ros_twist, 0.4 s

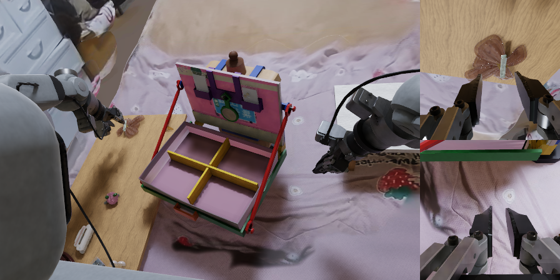R 460 -219 207, 18 49 -86, 94 -34 0, 17. L 680 437 137, 48 11 -87, -29 96 -4, 34. Camera 1 -193 860, 61 29 -74, 19 -96 -22

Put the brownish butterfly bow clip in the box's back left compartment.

right_twist: {linear: {x: 0.023, y: -0.035, z: -0.023}, angular: {x: 0.00, y: 0.00, z: -0.01}}
right_gripper: {position: 0.018}
left_twist: {linear: {x: 0.032, y: 0.016, z: -0.024}, angular: {x: 0.05, y: 0.01, z: 0.13}}
left_gripper: {position: 0.033}
